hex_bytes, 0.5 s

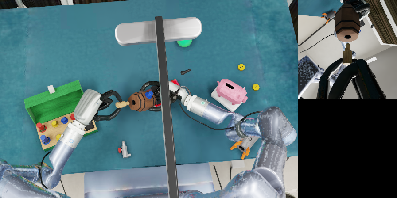R -5 1179 437, -88 -19 -44, -46 2 89, 63, tips -13 87 129, -24 138 147, -25 78 85, -39 80 71, -56 81 63. L -90 1103 396, 100 6 -5, 8 -56 83, 18, tips 29 95 117, 54 115 139, 40 78 77, 54 79 64, 69 81 54. Camera 1331, 0 94 35, 100 0 0

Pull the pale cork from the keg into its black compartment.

8048067F8800800800D7B80080080080080080080080080080080080080080080083D71F6189B8AFB8F5FFF800800800800800800800800800800800800800800800
